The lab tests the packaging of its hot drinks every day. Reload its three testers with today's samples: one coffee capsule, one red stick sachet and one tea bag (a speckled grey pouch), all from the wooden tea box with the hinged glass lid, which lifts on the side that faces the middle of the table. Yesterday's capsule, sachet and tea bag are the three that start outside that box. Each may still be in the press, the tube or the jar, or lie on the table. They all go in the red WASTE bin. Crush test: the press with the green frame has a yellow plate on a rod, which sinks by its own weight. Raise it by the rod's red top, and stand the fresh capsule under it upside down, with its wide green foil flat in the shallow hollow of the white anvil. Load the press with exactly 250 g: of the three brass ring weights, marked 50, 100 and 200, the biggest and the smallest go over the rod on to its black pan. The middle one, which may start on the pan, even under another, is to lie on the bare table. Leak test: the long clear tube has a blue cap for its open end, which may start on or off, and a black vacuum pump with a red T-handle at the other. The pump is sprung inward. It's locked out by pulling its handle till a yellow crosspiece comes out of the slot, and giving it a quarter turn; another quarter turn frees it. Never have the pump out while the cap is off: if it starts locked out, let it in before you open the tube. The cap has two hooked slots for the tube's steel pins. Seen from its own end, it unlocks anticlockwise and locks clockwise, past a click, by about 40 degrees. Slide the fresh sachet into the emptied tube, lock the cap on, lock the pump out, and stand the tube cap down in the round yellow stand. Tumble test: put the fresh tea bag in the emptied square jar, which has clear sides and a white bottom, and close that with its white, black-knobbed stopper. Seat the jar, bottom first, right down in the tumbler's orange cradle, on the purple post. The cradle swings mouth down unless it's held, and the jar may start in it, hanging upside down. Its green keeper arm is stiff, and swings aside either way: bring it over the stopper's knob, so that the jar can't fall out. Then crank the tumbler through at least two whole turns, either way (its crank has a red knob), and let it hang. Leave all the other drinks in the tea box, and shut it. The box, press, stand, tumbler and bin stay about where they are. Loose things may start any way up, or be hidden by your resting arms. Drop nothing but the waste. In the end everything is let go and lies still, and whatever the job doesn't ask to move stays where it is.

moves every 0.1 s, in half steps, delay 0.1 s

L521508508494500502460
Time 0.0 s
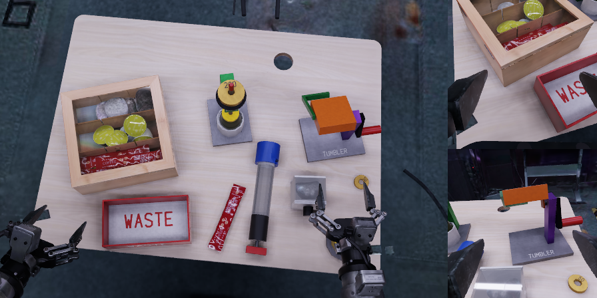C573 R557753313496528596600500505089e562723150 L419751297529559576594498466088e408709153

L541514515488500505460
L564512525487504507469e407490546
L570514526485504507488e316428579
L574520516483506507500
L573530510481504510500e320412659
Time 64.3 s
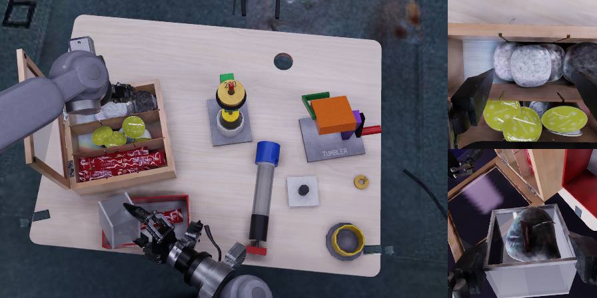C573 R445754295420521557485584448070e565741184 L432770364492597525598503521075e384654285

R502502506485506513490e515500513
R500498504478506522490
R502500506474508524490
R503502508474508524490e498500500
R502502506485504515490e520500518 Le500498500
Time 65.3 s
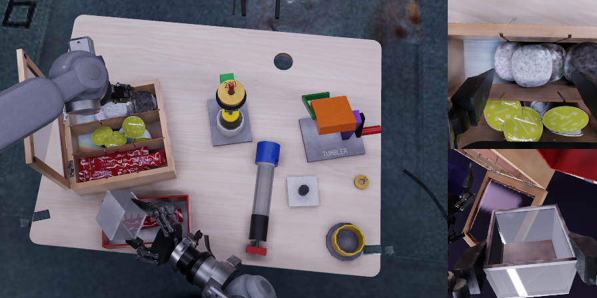C573 R446754296420515558456550426070e566741184 L432770364492597525598503521075e384654285

R502500506485504513490
R500500504489502509490e504500504 Le500500500
R502502506485504513490
R500498504489504511490e498500500 Le500500500
R500500504493504509490
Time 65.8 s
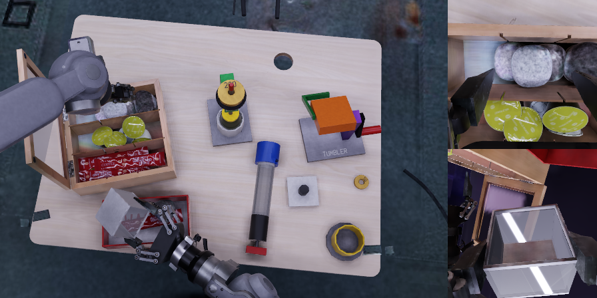C573 R446754297420514558449535422070e567741185 L432770364492597525598503521075e384654285

R500500502494502504490e500500500 Le500500500
R500500502493502507490e496500496
R500498502495502506490
hold
hold
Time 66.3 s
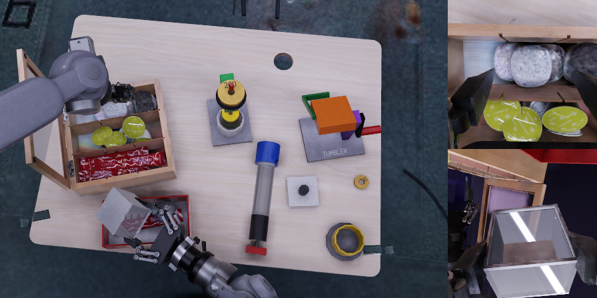C573 R447754297420513559446529421070e567741184 L432770364492597525598503521075e384654285

R500496504
R500496504
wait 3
R498496500507498493490
R498496500515496487490
R498492498522496480490e502500504
R500492498526494476490e504500504
R498490496526494478490
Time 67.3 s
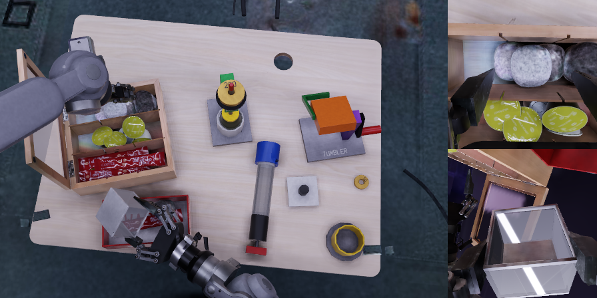C573 R446754297420515558452544424070e568741186 L432770364492597525598503521075e384654285

R498490496528494476490
R498492496528494474490
R498488496528492476490
R498488496528492476490
R498490498530494474490
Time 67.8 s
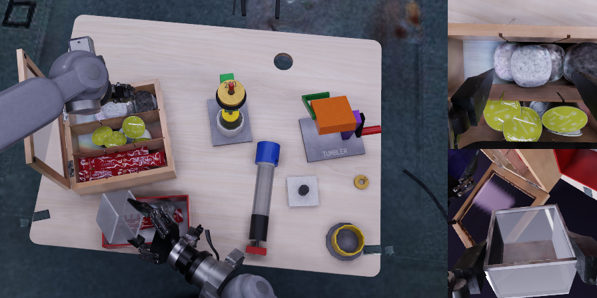C573 R446752296420518558470571436070e572741190 L432770364492597525598503521075e384654285

R508494501528492474490
R519498507528490476490
R531502516530490476490
R536504519528490476490
R540506521528490474490
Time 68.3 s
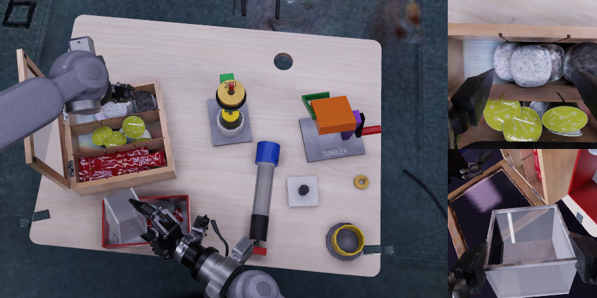C573 R450753297421522557493589456070e580739197 L432770364492597525598503521075e384654285

R540506521530490474490
R540506521530490474490
R540506521528490474490
R540504521528490476490
R540504521528490476490
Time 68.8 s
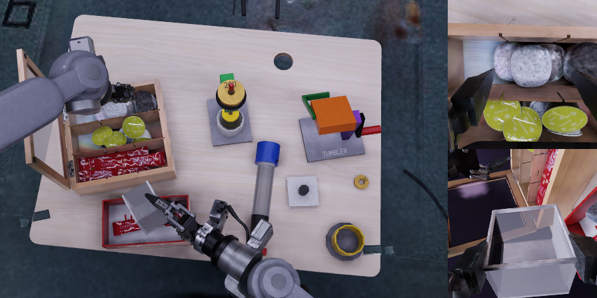C573 R459755302421526555518596481070e591734205 L432770364492597525598503521075e384654285

R540506521528490474490
R540506521528490474490
R540504521530490476490
R540504521530490476490
R540508521528490474490
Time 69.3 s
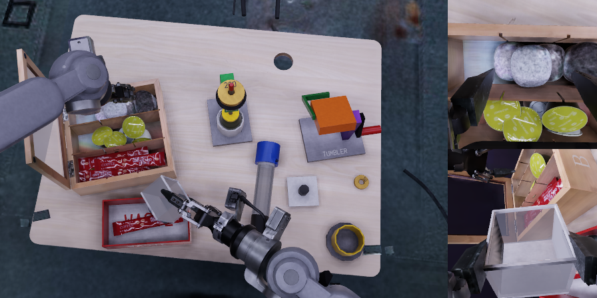C573 R469757307422530555540591508070e600728210 L432770364492597525598503521075e384654285

R540508521528490474490e525478510
R542508521528490474490e523478506
R542508523526492476490
R542506525528492476490
R542508521528490474490
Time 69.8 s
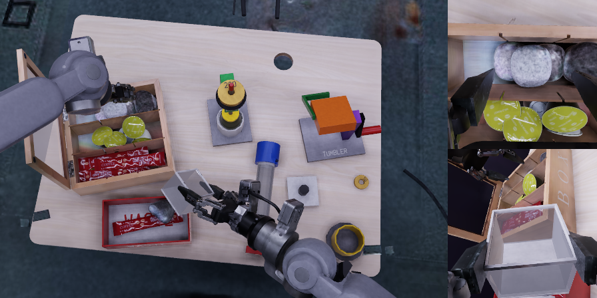C573 R479760312425533556558574534070e606722213 L432770364492597525598503521075e384654285

R542510521528490474490
R542508523528490474490
R538512519528490474490
R534514519528490476490
R527522514528490476490
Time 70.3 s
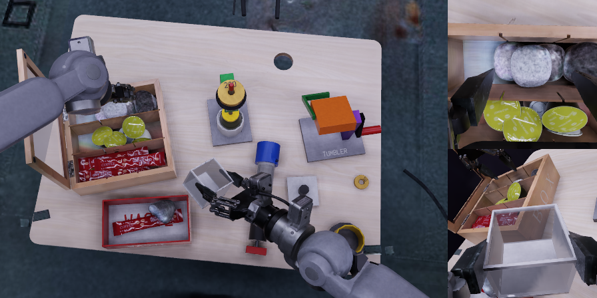C573 R489763317427536558568547556070e611716216 L432770364492597525598503521075e384654285

R523528512528492474490
R512534505526490476490
R506538504526490476490
R504542502526490476490e490512501
R498536500522492480490e488514499
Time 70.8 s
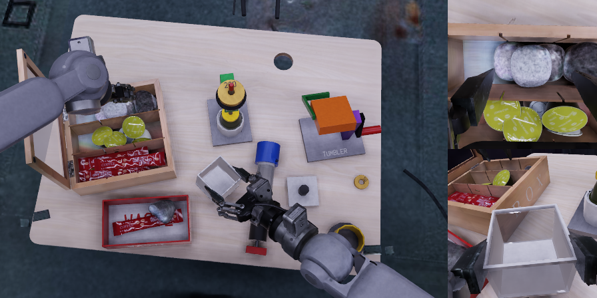C573 R493771319431538561569514571070e612715218 L432770364492597525598503521075e384654285

R498524498511496491490
R500520498506498496490
R500520500
R500520500
R500512500502500500490
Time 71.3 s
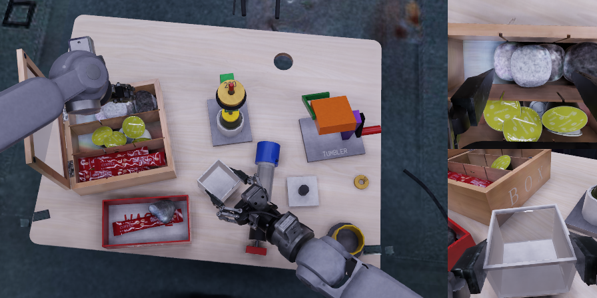C573 R493777319432538562568502573070e611717218 L432770364492597525598503521075e384654285

R500510500
R498512500
R498514500
R498514498
R500512498
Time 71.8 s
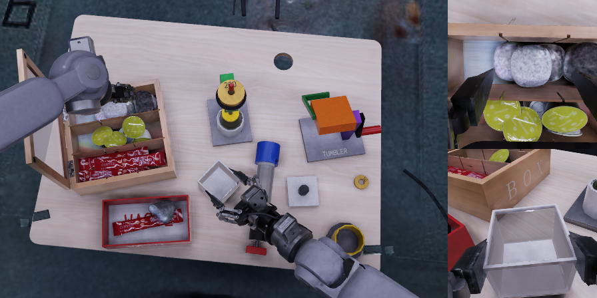C573 R493781320432538562568501573070e610718218 L432770364492597525598503521075e384654285

R500506498500500500517
R498500500502500500517
R498498500502500500515
R500500498500500500507
hold
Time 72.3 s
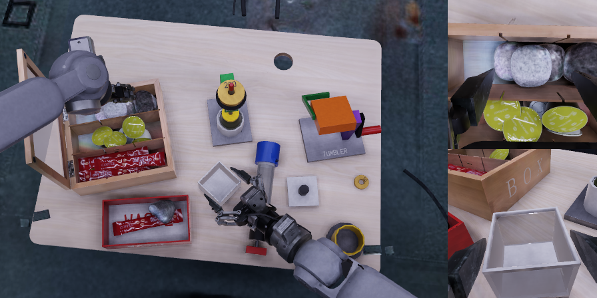C573 R493782320432538563568501573085e609719218 L432770364492597525598503521075e384654285

hold
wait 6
L500514498
L502530496
L500538496
L498534498500498500500e500532500
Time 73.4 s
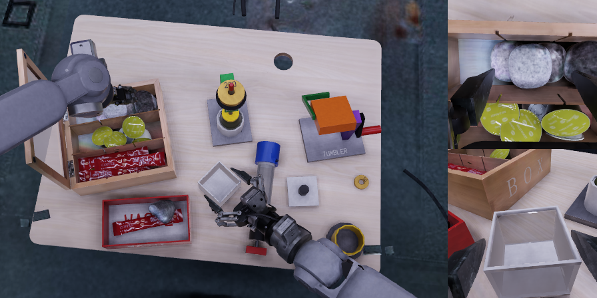C573 R493782319432538563568501573086e609719218 L432774364492597525598502521075e384655286

L496520500e496528496
L498518500
L496516502
L498518502
L498512502
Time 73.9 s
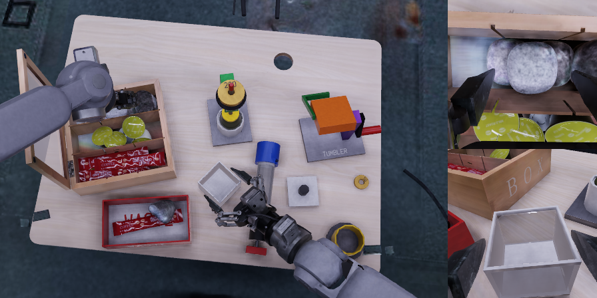C573 R493782319432538563568501573086e609719218 L432779364492597525598502522075e385660286

L498510500
L496512500
L498514500e498518498
L498514502e498520498
L498510500
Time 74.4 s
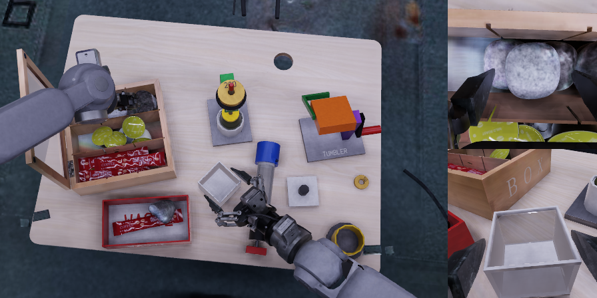C573 R493782319432538563568501573086e609719218 L432782364492597525598502522075e385662286

L496504500500500500460
L498500500500500500460
L498500500500500500460
L498500500500500500460
L498500500500500500460
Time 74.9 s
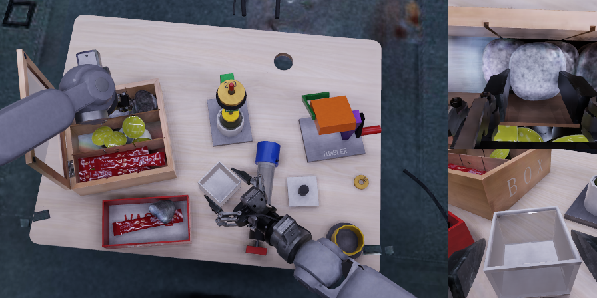C573 R493782319432538563568501573086e609719218 L432783364492597525598502522044e385664286

L498500500500500500460
L496500500500500500460
hold
hold
hold
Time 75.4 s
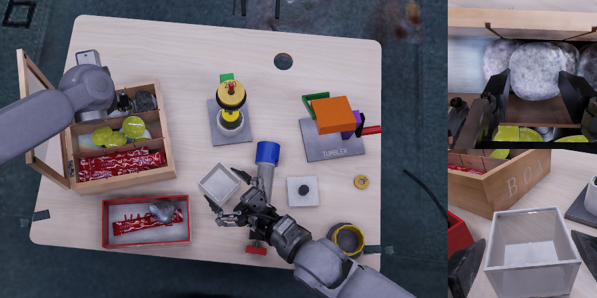C573 R493782319432538563568501573086e610718217 L432783364492597525598502522044e385663286

hold
R509482493 L500480502
R519462484 L498460504
R528450476500498500460 L503444508
R532446471500496498460 L503440508
R547468464500486496469 L504442506
R555486459500476494487 L504444506e487494489
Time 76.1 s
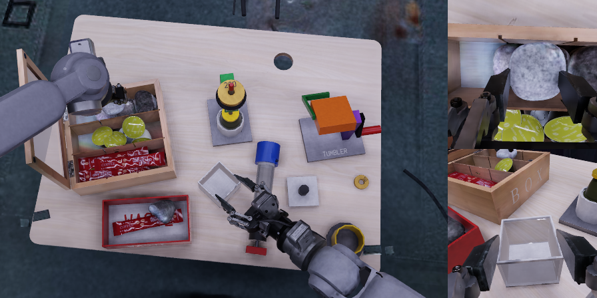C573 R499772313430538560565501576055e617710214 L431773365492597525597502522044e383660285

R550502478499484492500 L504464502e491504491
R551500484500484494500 L521480490
R556500469498478494500 L532488475500504500490
R563504479499482492500 L534488477
R555502490499482492500 L542488471500504500490
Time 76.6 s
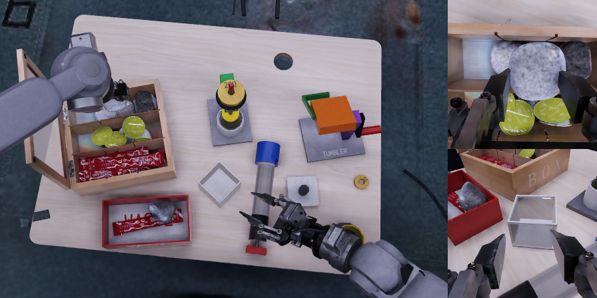C573 R511772304421542545550500587047e625696212 L435766363492597525598502521044e381659283

R554504492497478492500 L553490460500504500490
R562502501499480492500e508480499 L566492453500508500490e504520504
R561504511499480492500e502494504 L566494453500508500490e504526504
R560508517500480494500 L568496452498506498490
R558508523502480494500 L566494453498506498490
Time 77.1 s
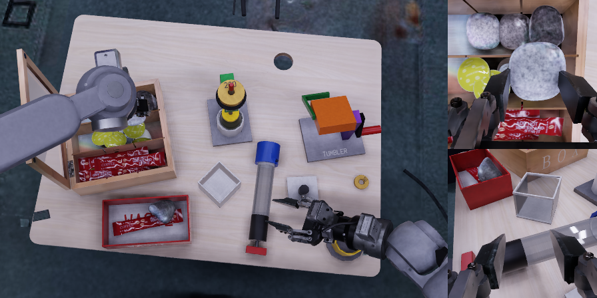C573 R524773301416548527531500595047e627690212 L447764353493596525598503517044e382661284

R538506521502490496500 L542496469
R536504529500490496500 L539500467500504500490e506522504
R540508529498480494500 L551502460500504500490e513528509
R554508546502480494500 L570504450500508498490
R535502535502490496500 L544500468
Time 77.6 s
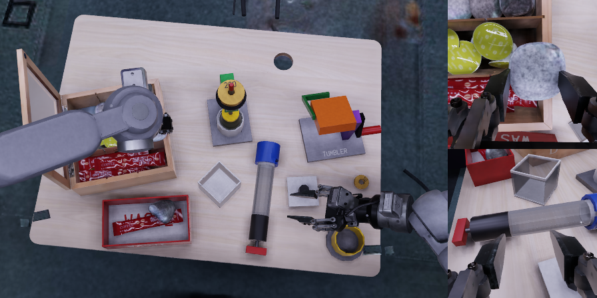C573 R535775305415552512514500599047e626693218 L460763344494597525599503514044e385664286

R533506533500490496500 L540504469500504500490
R538508529498482496500 L547508462500504500490
R548510544500482494500 L564510449498508500490
R531506534502490496500 L539506467
R518502527502494498500 L540510469500504500490
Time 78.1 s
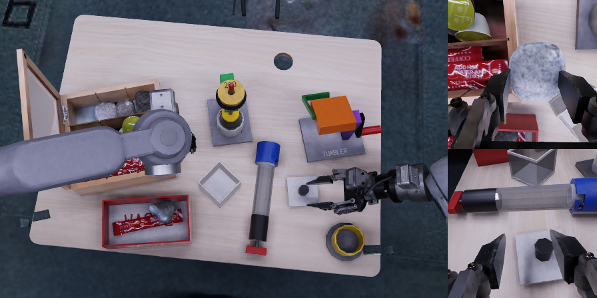C573 R545777312417555500500501600047e622697228 L472764335495597526599503510044e391666290

R519504515498492498500 L545514462500504500490
R522502520500492498500 L560518449498508500490
R513502517 L535510467
R505500510 L534510471
L536512471500502500490
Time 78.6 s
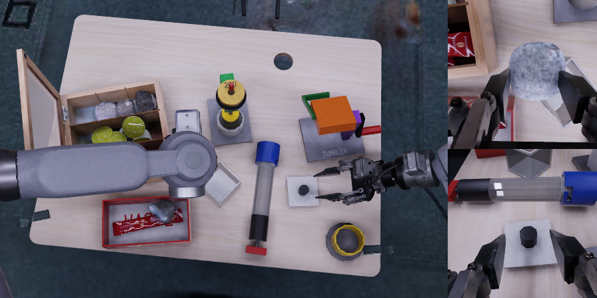C573 R549778315418557495495501600047e619699234 L482767327496597526600502507044e398669294

Re503486510 L539512467500506500490
Re505484512 L528510472
L524508478
L515504487
L511504489500502500490e513486507
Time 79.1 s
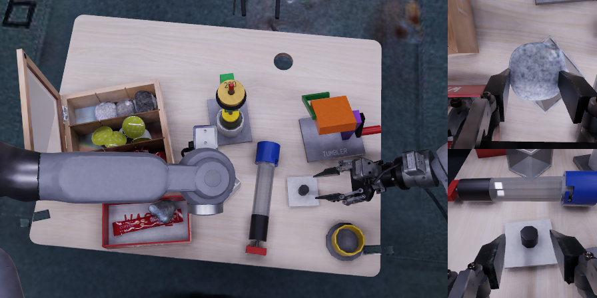C573 R549778315418557495495501600047e620697235 L490769321496597526600502505044e404671297

L511504489e515484509
L511502489
Re503488508 L511502489
Re505486510 L511502489498502500490
L509504489
